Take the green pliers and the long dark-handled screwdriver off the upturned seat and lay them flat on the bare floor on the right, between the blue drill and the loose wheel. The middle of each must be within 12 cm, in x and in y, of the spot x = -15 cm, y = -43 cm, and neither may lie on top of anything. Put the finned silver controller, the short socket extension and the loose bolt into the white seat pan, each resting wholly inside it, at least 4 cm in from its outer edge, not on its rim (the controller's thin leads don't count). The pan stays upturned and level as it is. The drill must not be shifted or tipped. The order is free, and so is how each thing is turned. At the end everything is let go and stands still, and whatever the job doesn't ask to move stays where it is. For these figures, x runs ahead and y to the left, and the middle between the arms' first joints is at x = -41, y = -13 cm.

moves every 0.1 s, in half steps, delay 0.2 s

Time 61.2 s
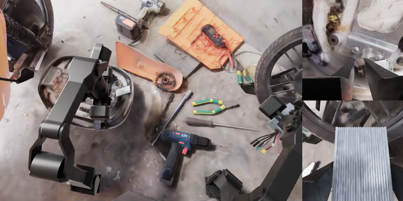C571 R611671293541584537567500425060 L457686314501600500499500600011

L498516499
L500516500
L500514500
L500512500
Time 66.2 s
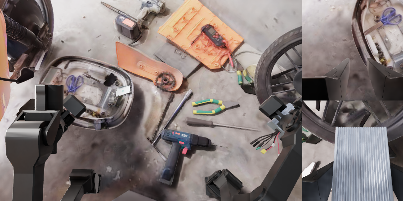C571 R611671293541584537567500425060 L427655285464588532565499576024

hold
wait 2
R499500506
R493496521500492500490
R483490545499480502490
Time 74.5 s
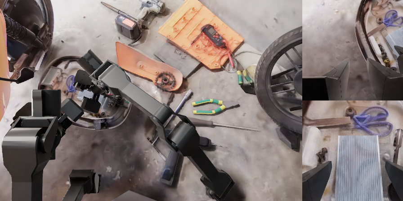C571 R440688324446583512522500597074 L426654283462587533565500576024

R505484496503514506500
R507484495506522510500
R506488497503518506500
R501496498502506501500
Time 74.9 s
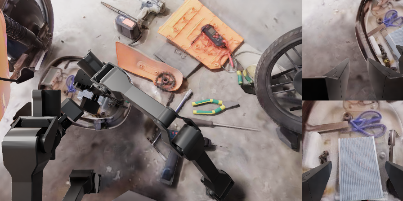C571 R441684323444581520531498595074 L426654283462587533565500576024

hold
hold
hold
R512498507498504499500
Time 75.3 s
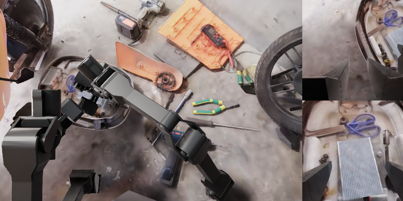C571 R441683323444579524537497593074 L426654283462587533565500576024

R546480529500514500500
R595458552499528502500
R641438567499540502500
R681430568499550502500
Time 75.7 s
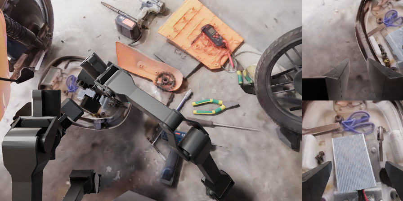C571 R447680326446579527542497591074 L426654283462587533565500576024

R712426557501558503500
R734428537501564503500
R741436509501568503500
R737448482500568504500
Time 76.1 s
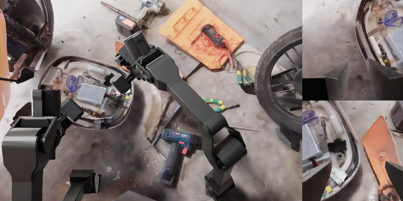C571 R484665339458578546572498570074 L426654283462587533565500576024

R719460457502566505500
R694472440503562504500
R663484430503554504500
R630494433501546503500
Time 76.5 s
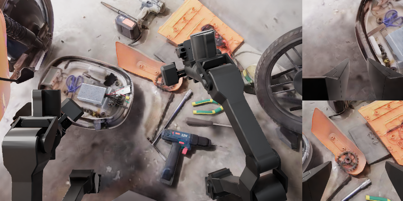C571 R530654335482577561595499530074 L426654283462587533565500576024

R590498445502534501500
R550500465502520501500
R519500485500508500500
R503500495
